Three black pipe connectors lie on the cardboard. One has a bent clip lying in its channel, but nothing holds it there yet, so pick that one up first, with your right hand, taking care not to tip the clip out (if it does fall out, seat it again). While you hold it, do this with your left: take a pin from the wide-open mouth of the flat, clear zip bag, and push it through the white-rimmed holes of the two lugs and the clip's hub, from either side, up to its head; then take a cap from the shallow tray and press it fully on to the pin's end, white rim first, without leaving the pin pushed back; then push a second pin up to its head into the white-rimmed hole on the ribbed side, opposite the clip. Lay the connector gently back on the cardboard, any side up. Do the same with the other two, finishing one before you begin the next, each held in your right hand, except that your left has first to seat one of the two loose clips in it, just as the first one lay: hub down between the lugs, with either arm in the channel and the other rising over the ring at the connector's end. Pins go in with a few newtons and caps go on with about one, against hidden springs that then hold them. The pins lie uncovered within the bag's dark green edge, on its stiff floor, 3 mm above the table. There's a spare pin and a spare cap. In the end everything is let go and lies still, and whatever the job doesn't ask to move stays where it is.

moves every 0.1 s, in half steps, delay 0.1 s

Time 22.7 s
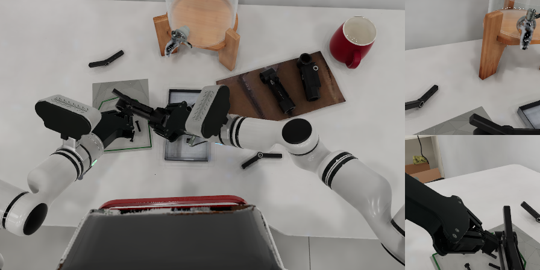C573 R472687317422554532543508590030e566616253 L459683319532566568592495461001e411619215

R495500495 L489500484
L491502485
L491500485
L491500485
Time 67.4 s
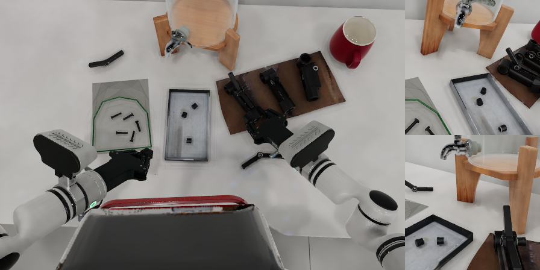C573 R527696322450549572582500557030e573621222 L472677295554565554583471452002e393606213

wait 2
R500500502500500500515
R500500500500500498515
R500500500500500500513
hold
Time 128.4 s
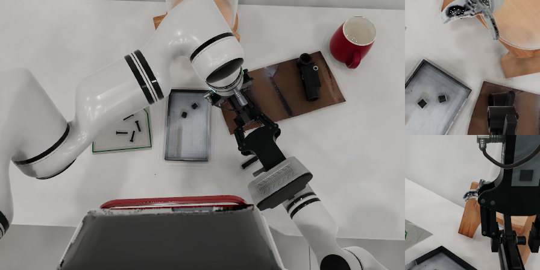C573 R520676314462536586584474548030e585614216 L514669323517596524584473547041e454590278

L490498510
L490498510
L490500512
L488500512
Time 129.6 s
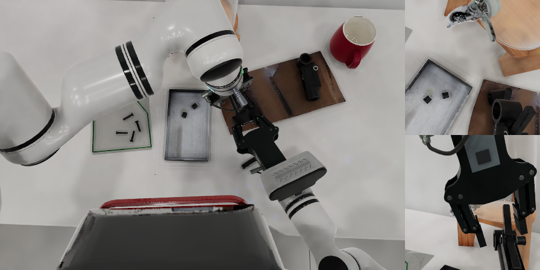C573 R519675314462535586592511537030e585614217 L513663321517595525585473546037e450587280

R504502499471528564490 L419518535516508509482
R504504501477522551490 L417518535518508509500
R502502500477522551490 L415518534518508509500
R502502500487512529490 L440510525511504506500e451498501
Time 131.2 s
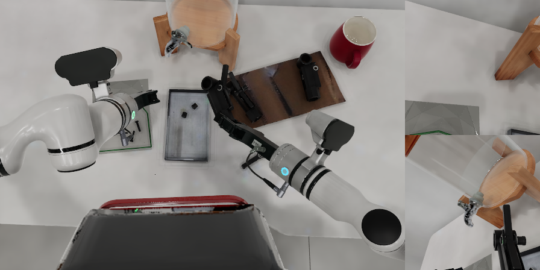C573 R507667309438546563563577506030e598603229 L468676325514583554597478508014e407597267

R474480492485482509490 L460518446516512509500
R478486492485484507490 L460516448516510509500
R479492494483484507490 L466516445518510509500
R479492494485482509490 L467518439516510507500
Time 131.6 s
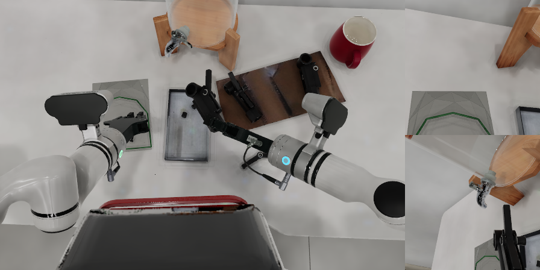C573 R502664306428549549558582504030e601599236 L463680313515577562598483497014e400602256

R487494498491490506490 L475510464511504506500
R485498495489490506490 L475510464511506506500e483524418
R478502490485486507490 L477512451516510507500e478524392
R477500494483486509490 L472520434511508506500
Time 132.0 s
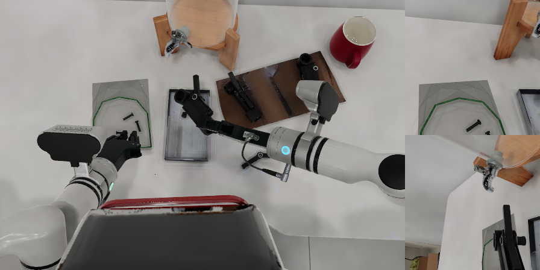C573 R499663305422549539554584503030e600599239 L460681306517573567599487490014e396606244

R483498497489490508490 L478512457509506506500
R479502494487486508490 L476510468509506506500e492502422
R472504489482482511490 L478508467509506506500e495500414
R472500493484484511490 L478512465507504505500
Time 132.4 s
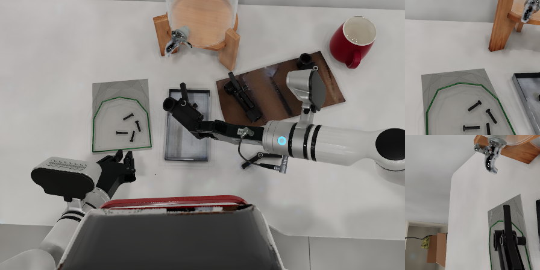C573 R494665302415548523549587499030e595602244 L457684295519568571598490483014e394608226

R477498494485488509490 L485506484505502505500
R479500494487488508490 L489502496
R479500496489488508490 L492498501e507502460
R481498497489490506490 L494498501e510502452
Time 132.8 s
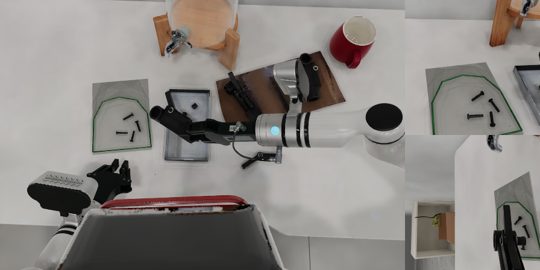C573 R490665301411545512544589495030e590604250 L456686291518567572598492482014e394608219

R486496499491492506490 L495502495
R487496498493494505490 L497500496
R487498496491492506490 L494498501
R485498497491492506490 L494498501e507500472
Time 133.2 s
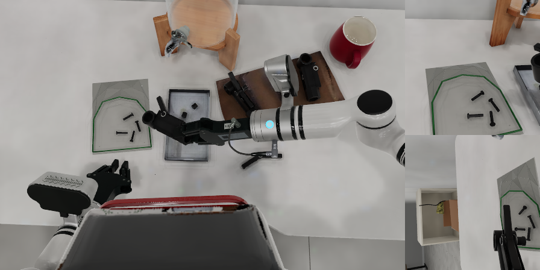C573 R487666300409542502542591492030e585605256 L456686291518567572598492482014e396609213

R490496500495496505490 L494498501e507500472
R494494501 L497502496
R498496502
R498496502 L494500501
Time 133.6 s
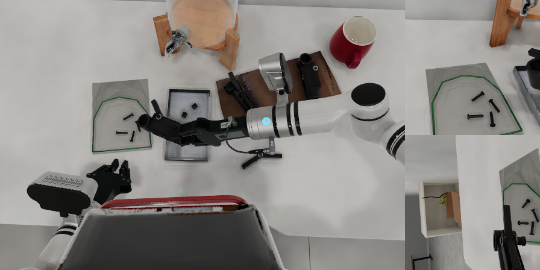C573 R485666299408540498540591490030e581605258 L456686291518567572598492482014e397609210

R500496502 L494500501
R500496502 L494500501
L494500499
L494500501
L494500501
L494500501
L494500501
L494500501
L494500501
L496500499
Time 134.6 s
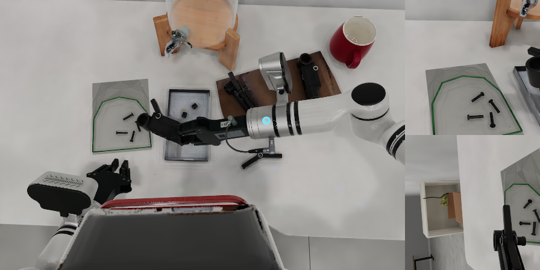C573 R485665299408540498540591490030e581605258 L456686291518567572598493482014e397609210

L496500499
hold
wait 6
L502508514
L505514528
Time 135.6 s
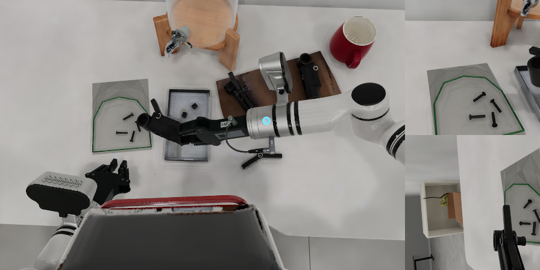C573 R485665299408540498540591490030e581605258 L455686292518567572598494482014e397609211

L511520547
L514524552
L513514538e516516520
L514512530e517514513
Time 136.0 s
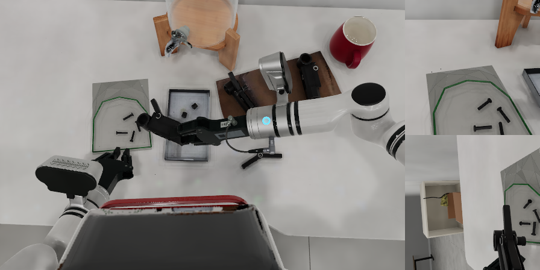C573 R485665299408540498540591490030e581605258 L455690300517567573598494482014e399612217

L511516528
L508516531
L510508523
L509508517
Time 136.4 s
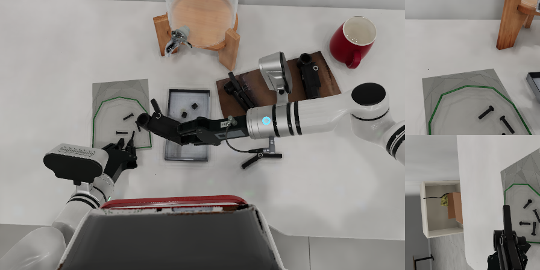C573 R485665299408540498540591490030e581605258 L457693305517567573598494482014e401614220

L507510515
L504510513
L506508511
L505510507
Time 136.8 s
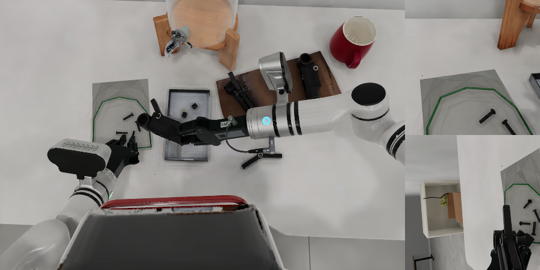C573 R485665299408540498540591490030e581605258 L457695308517567572598494482014e403615222

L505512505
L505510503
L505506503
L505502503
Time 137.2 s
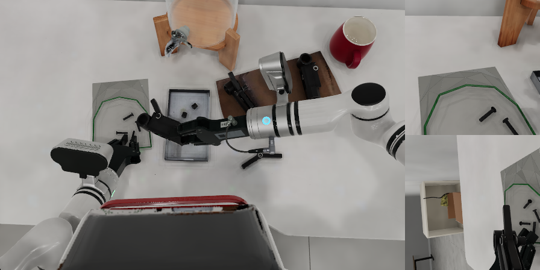C573 R485665299408540498540591490030e581605258 L457697308518567572598494482014e404616223

L503500504
L502500502500500498486
L502500502500500498486
L500500502500500500494
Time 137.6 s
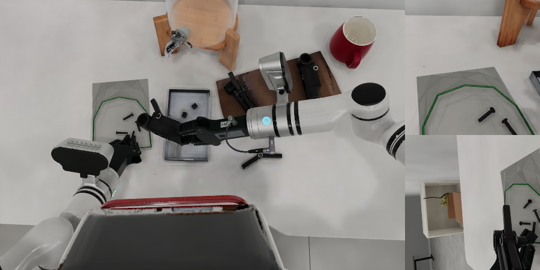C573 R485665299408540498540591490030e581605258 L458697308518567572598493482007e404616223

L498500502500498500494
L498500500500498500494
hold
hold
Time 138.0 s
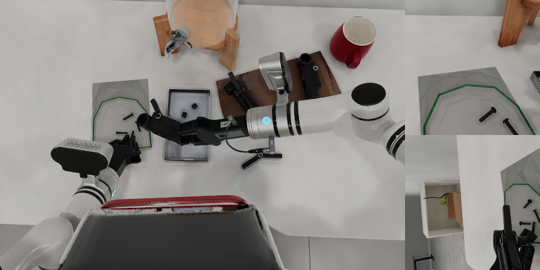C573 R485665299408540498540591490030e581605258 L457697309518567572598493482007e404616223

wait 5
L502488500
L502476500500502500494
L504456491503510493494
L505440485506516489494
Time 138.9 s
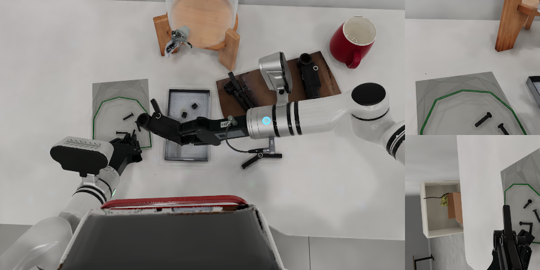C573 R485665299408540498540591490030e581605258 L459693308520566573598491481007e402614222

L508432476510522486494
L509428472511524484494
L509428470511526484494
L509430470511526484494
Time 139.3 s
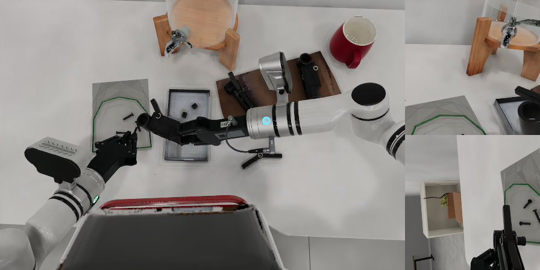C573 R485665299408540498539591490030e581605258 L462678304539557573592482466007e393607216

L508448474510520488494
L506466477507516493494
L505484485501508496494
L503494493
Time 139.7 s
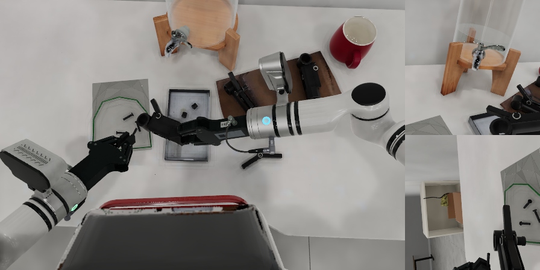C573 R485665299408540498539591490030e581605258 L464668301552548570585477453007e391602206

hold
hold
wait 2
L508502497
L515504495
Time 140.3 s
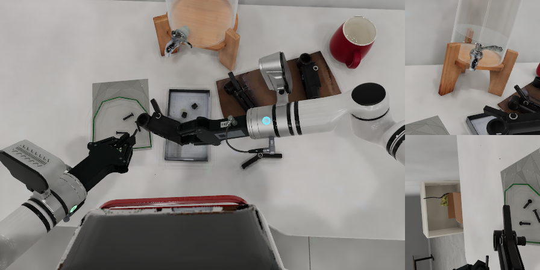C573 R485665299408540498539591490030e581605258 L464668300553548570585477452007e391602205

L527506491
L533506490
L523502494
L520500496
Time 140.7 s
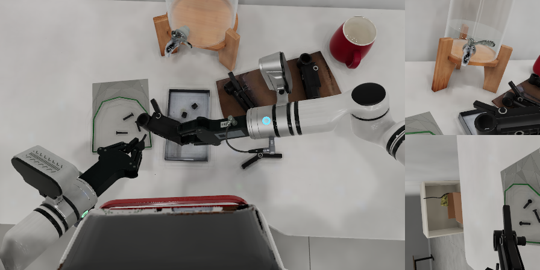C573 R485665299408540498539591490030e581605258 L469669298553549570585476452007e392603206

L522502496
L524502496
L516500501
L513500504
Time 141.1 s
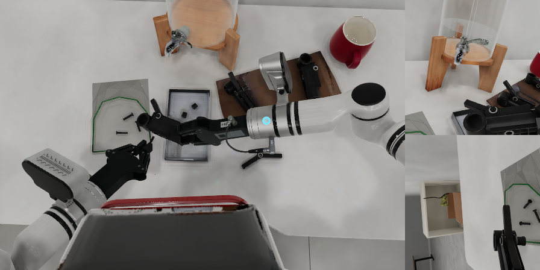C573 R485665299408540498539591490030e581605258 L472670297553549570585477452007e393605207

L509500504
L507500507
L505500507
L505500507
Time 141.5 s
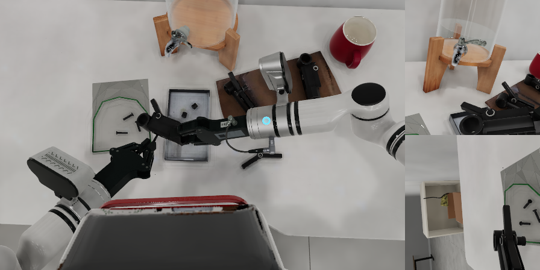C573 R485665299408540498539591490030e581605258 L474670298553548570585477452007e393606209

L503500508
L503500506
L503500506
L501500504
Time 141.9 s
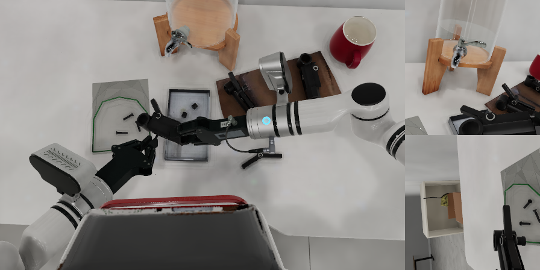C573 R485665299408540498539591490030e581605258 L475669299553548570585476452007e393606211

hold
hold
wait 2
L502500502
L503500504
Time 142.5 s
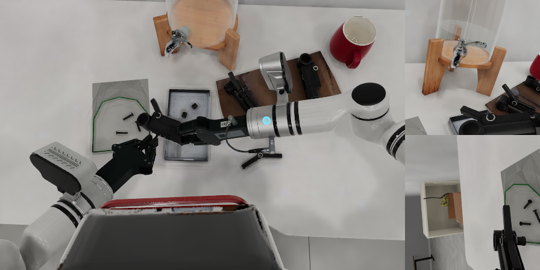C573 R485665299408539498539591490030e581605258 L475669300553548570585477452007e393606212

L503500506
L505498507
L505498507
L503498506
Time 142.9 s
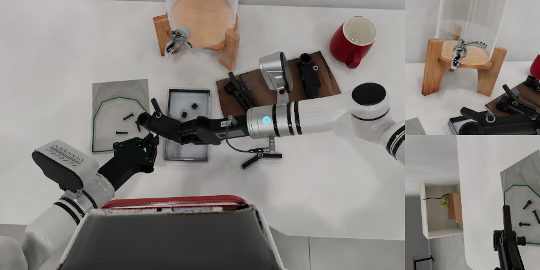C573 R485665300408540499540591490030e581605258 L475670300553549570585477452007e393606214

hold
hold
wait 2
L500500502500498500514
L500500502500498500506
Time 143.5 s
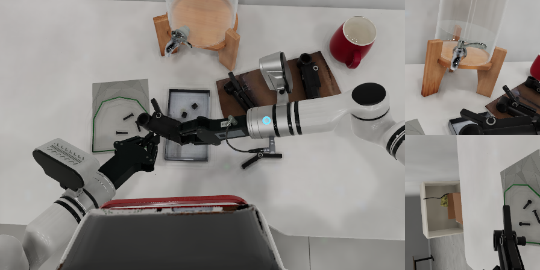C573 R485665300408540498540591490030e581605258 L476669301553548570585477452008e393606214

hold
hold
hold
hold
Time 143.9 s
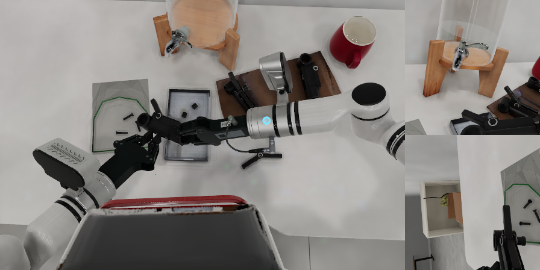C573 R485665299408540498539591490030e581605258 L475669301552548570585477453013e393607214

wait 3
L499504494
L498508490
L493514485
L491518483
L493518483
